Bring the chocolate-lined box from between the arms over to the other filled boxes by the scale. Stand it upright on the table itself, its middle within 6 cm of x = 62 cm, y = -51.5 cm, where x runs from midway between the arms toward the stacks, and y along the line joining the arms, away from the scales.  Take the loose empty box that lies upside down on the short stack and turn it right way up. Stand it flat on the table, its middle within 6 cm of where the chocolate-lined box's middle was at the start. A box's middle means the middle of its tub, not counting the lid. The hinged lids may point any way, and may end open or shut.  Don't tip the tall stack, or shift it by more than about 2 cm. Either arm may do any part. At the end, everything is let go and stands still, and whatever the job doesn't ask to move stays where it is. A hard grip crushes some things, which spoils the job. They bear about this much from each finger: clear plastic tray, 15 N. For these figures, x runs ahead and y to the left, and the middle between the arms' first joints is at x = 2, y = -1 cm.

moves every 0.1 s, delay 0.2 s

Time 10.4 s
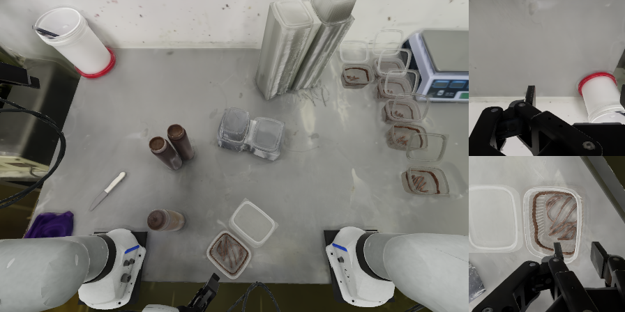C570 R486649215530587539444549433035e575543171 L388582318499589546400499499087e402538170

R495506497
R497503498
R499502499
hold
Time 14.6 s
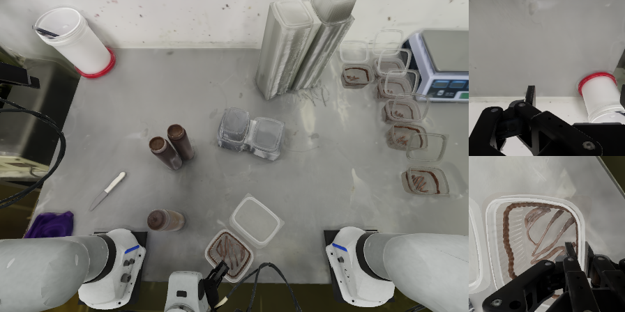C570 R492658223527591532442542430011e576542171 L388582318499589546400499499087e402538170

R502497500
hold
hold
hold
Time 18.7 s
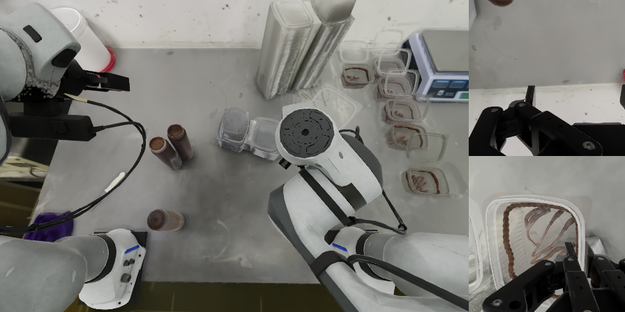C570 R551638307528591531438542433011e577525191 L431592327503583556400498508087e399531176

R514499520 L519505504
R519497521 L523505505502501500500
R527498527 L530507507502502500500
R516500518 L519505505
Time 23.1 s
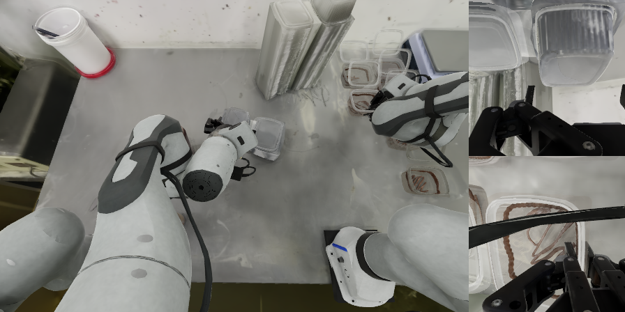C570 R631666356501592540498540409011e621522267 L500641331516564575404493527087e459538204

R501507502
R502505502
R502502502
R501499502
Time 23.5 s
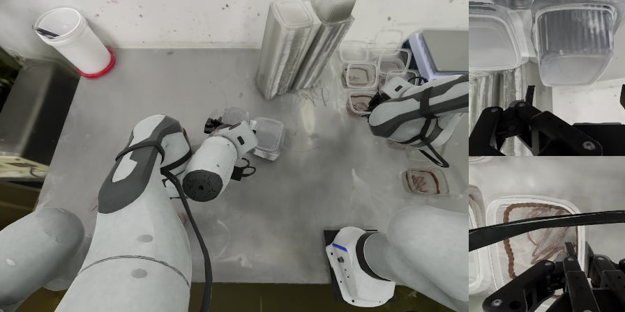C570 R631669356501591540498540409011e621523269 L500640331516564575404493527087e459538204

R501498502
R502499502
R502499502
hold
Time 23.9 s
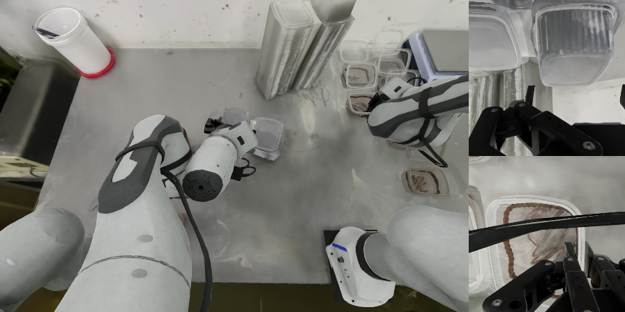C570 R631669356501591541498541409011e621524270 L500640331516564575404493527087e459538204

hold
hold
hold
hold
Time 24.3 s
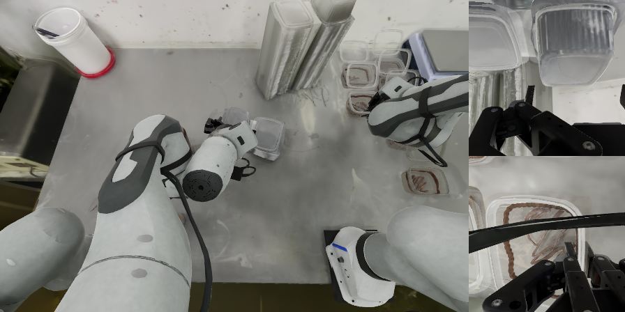C570 R631669356501591541498541409011e621524270 L500640331516564575404493527087e460539205

hold
R500504501 L500504503
R500508502 L501508507
R500512504 L501511511
R501513504 L502511512
R501510502 L502512510
R501507501 L502512510
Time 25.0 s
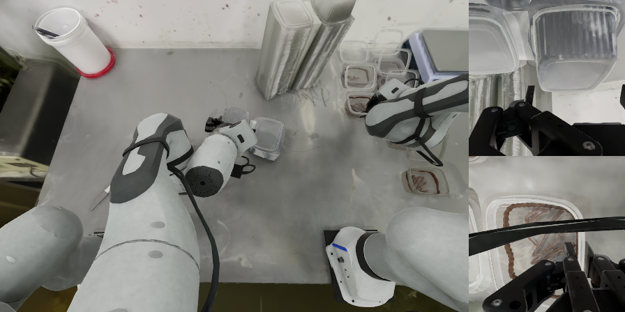C570 R631673357501591540498541409011e622526273 L500644335516564575404493527087e463541208

R500502500 L502512507
L501511505
R500501500500500501523 L501508501
R500501500500500501523 L500505500
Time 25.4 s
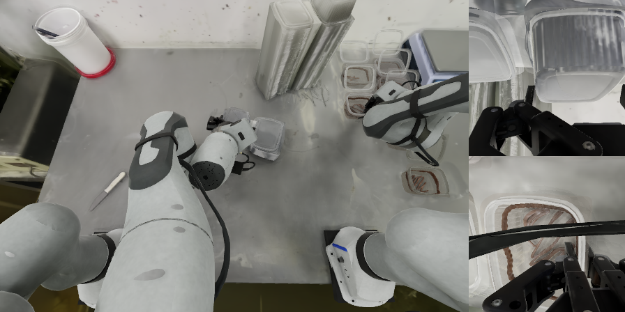C570 R631675358501591541498541409013e623528275 L501649338516564575404493527087e467544212

R500500500500500500521 L500502500
R499500500500500500511
R499491497 L500500500500500500495
R501482492 L500500500500500500495
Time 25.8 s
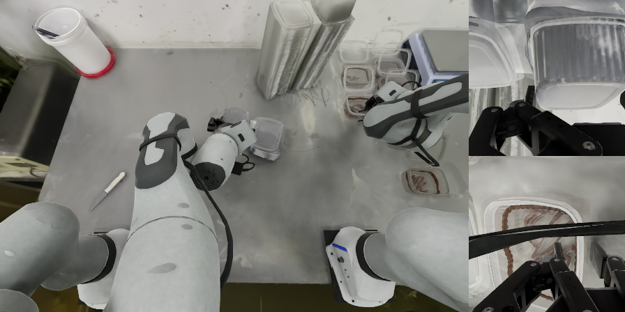C570 R631675358501591541498541409035e623527274 L501650338516564575404493527087e468545213

R501474487
R498472485
R498470493 L500502500
R500468499 L500504500
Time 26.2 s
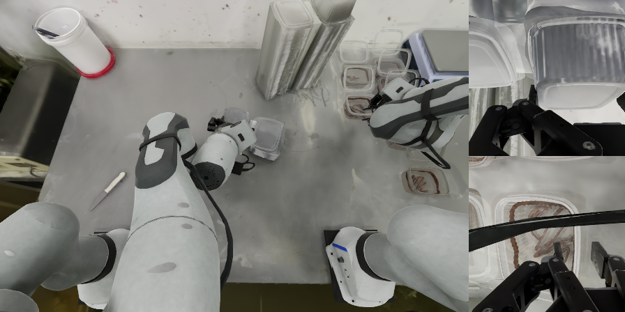C570 R631666354501591541497541409035e621522266 L501650338516564575404493527082e468546213

R500468507 L500506500
R501473509 L500506500
R500479509 L499506500
R499489504 L499505499
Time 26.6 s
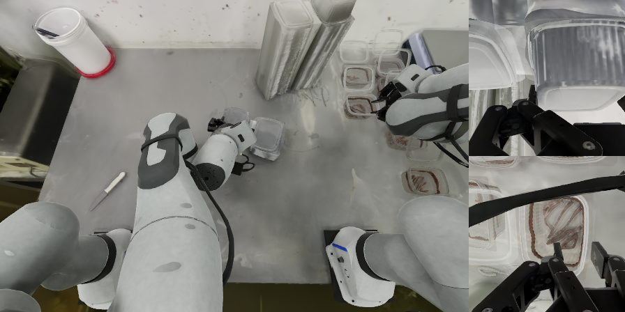C570 R632653356501591541497541409035e618517255 L501651338517564575404493527082e469547213

R499491503500500500540 L499506499
R499491504500500500540 L499506499
R501489505499500500540 L499506499
R501492503499500500540 L499506499
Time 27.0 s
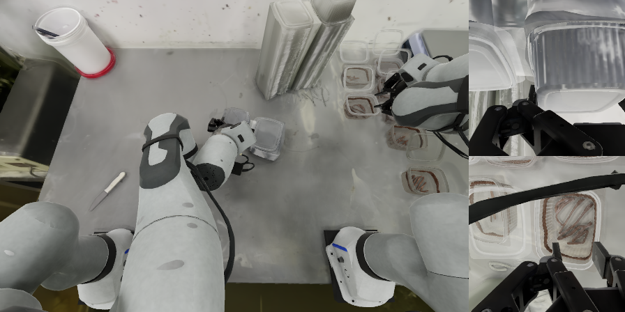C570 R631648359501591542497542409048e618515252 L501652338517564575404493527083e470547213

R500493503500500500530 L499507499
R500496501500500499521 L499506499
R501496501499500499512 L499506499
R501495502 L499505499
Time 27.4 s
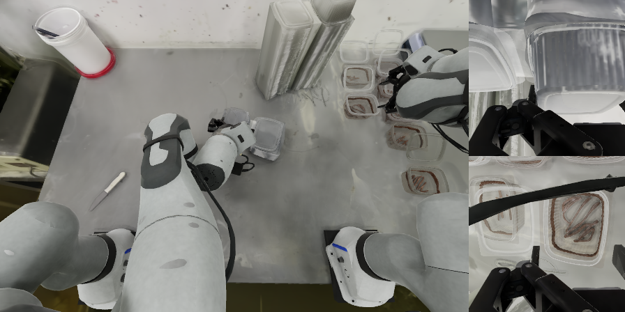C570 R631645360501591541497541409086e616515250 L501652338517564575404493527083e470548213

R501493503 L499505499
R501496502 L499505499
L499505499
L499505499
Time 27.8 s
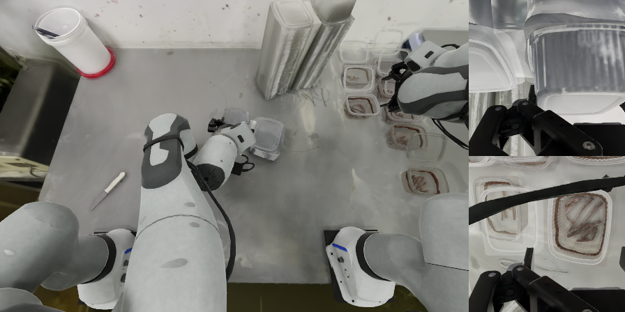C570 R631643362501591541497541409088e616514250 L501652338517564575404493527083e470548213

L499505498
L499505498
L499505498
L499505498
L499505498
L499505498
L499505498
L499505498
L499505498
L499505498
L499505498
L499501499
L499497499
L500488498
L501479498
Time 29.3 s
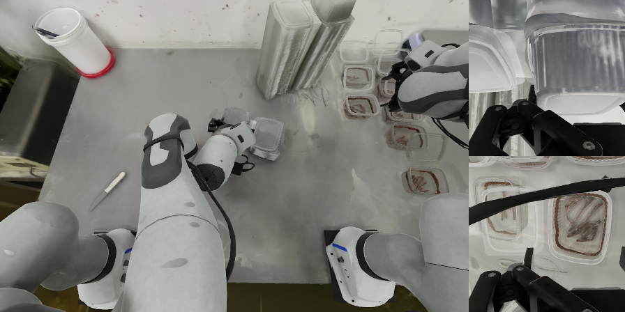C570 R631643362501591541497541409088e615514250 L501652338517564575404493527083e469546213

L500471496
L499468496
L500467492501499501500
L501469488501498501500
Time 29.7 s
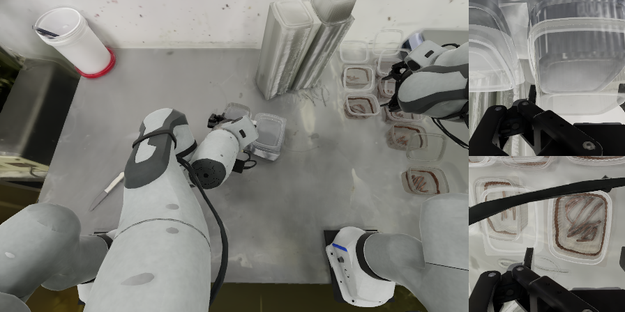C570 R631643362501591541497541409088e615514250 L502641338517564575404493527082e463541209

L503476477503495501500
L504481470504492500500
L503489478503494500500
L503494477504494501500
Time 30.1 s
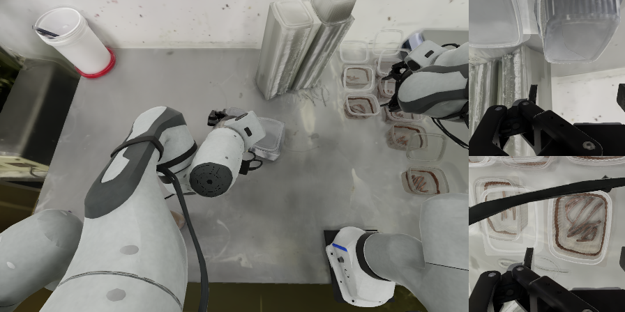C570 R631643362501591541497541409088e615514250 L504631330512561578403492521082e455538198

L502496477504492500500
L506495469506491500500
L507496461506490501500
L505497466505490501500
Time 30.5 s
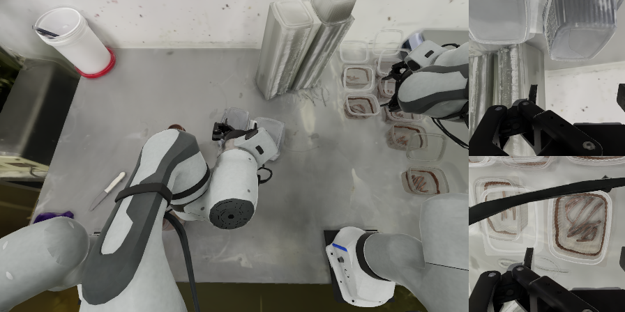C570 R631643362501591541497541409088e615514250 L507629317502555584401491509082e449549179

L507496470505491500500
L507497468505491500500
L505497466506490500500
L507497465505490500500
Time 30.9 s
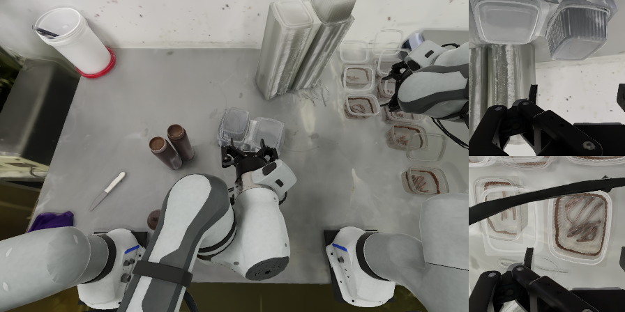C570 R631643362501591541497541409088e615514250 L509627306493549587400491497082e442560166

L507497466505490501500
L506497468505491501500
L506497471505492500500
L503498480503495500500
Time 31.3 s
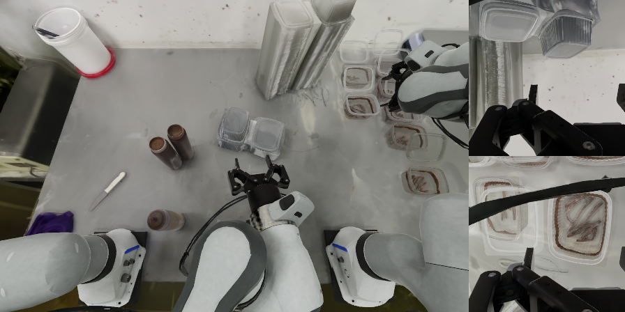C570 R631643362501591541497541409088e615514250 L513626290480540589402491482082e437570159

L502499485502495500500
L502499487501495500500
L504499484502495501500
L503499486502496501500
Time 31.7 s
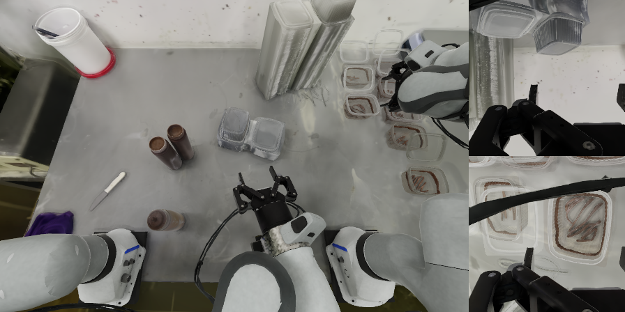C570 R631643362501591541497541409088e615514250 L514625285474538589403492475082e436574157

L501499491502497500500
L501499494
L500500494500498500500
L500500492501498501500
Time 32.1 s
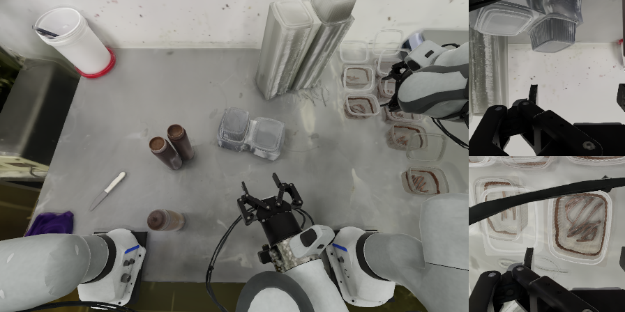C570 R631643362501591541497541409088e615514250 L515625280471535589404493471082e436576157

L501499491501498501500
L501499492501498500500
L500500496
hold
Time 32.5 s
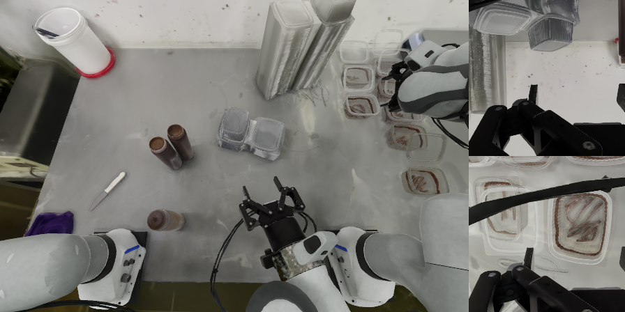C570 R631643362501591541497541409088e615514250 L516625277469534589405493469082e436577157

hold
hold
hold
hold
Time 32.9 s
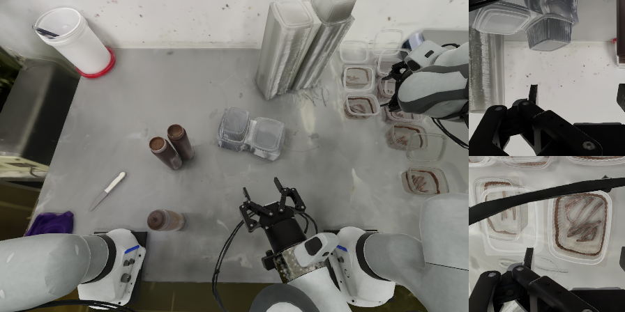C570 R631643362501591541497541409088e615514250 L516625278469534589405493469083e436576157

L495501511498503500505
L492501523497506500505
L488502534496509500500
L488502534496510500500
L490502528497509499500
L490501528497509499500
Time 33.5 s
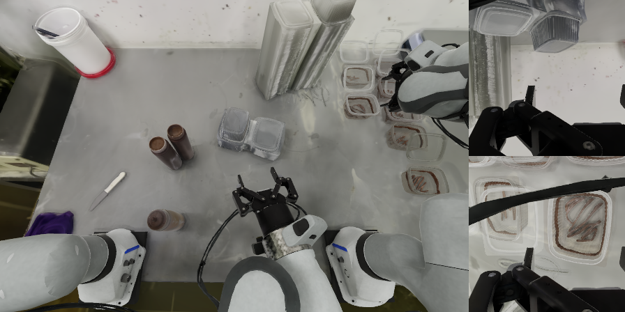C570 R631643362501591541497541409088e615514250 L512625289477538590403491479087e436574157

L490502530496510500500
L489502533496510500500
L489503535496509500500
L490503533496510500500
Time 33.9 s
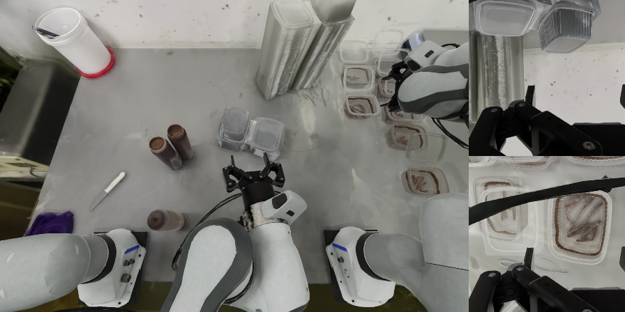C570 R631643362501591541497541409088e615514250 L508626301489542590401491493087e438568160

L490503532496510499500
L489503533496510499500
L490504533496510500500
L492505530497509500500
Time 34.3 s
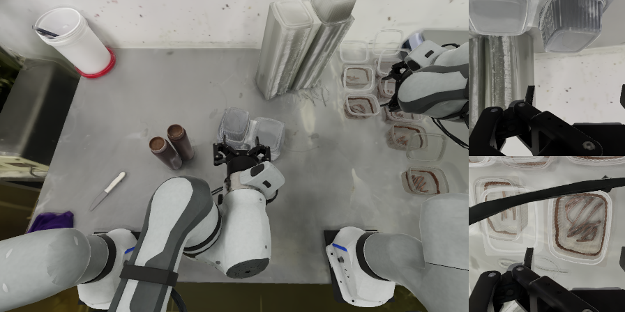C570 R631643362501591541497541409088e615514250 L503626315502546589401492506087e446559169

L493511527497508500500
L496516522497508500500
L497517518497507500500
L498515513498505499500
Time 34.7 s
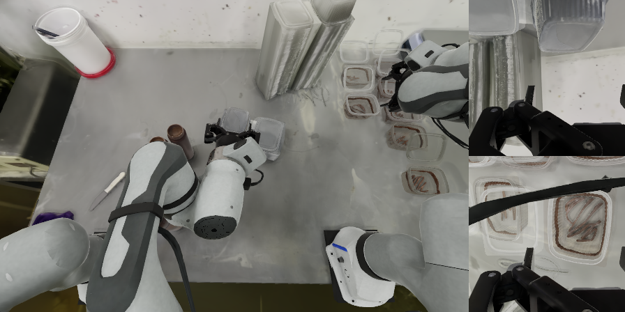C570 R631643362501591541497541409088e615514250 L500630326512550586402492518087e455552182

L500515506498503500500
L502515501499503500500
L501510503
L500508504
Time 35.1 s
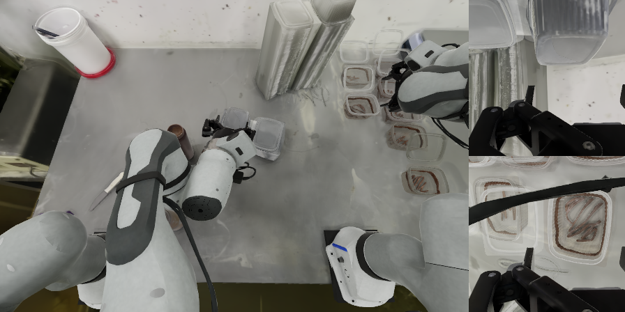C570 R631643362501591541497541409088e615514250 L500636330516552584403492524087e462550191

L501506502499501500500
L502506500
L501507501
L501509501499502500500
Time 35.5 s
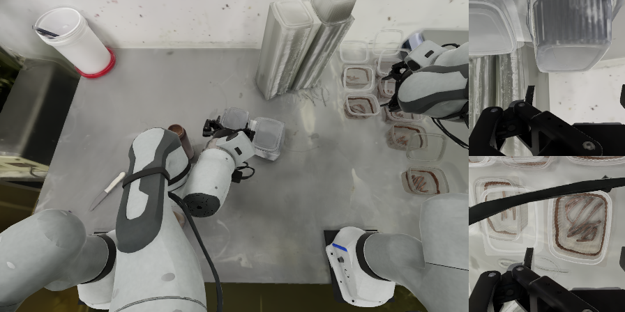C570 R631643362501591541497541409088e615514250 L500638331517552583403492525087e464551194

L501507501
L500504501
hold
L502501499
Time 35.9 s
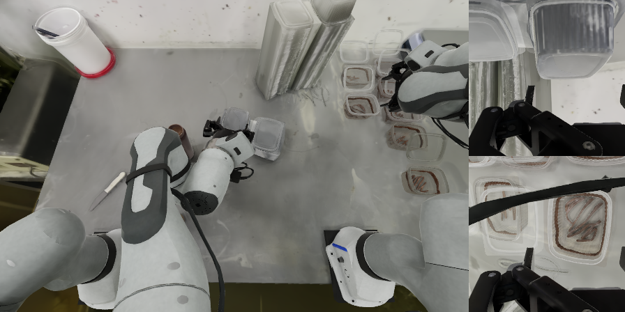C570 R631643362501591541497541409088e615514250 L499640332518553583404493526087e466552196

hold
hold
hold
hold
hold
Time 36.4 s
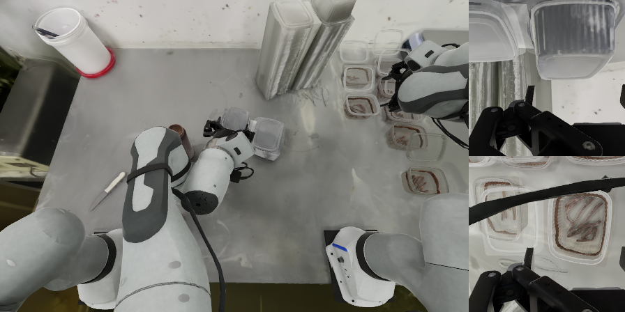C570 R631643362501591541497541409088e615514250 L500641332519553583404493526087e466552196

L501504503
L501507506
L502510510
L503511512
L503512511
